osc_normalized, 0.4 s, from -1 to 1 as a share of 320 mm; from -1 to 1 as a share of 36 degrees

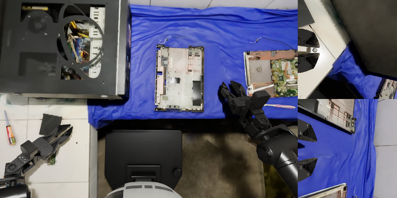R 445 -395 57, 78 11 -61, 14 -99 0, 36. L 231 349 29, 58 -50 -64, -65 -76 0, 10. Camera 301 -1 843, 8 -3 -100, 1 -100 3

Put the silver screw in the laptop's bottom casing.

[0.000, 0.000, 0.000, 0.000, 0.000, 0.000, 0.20, 0.000, 0.001, 0.072, 0.000, 0.000, 0.000, 1.00]
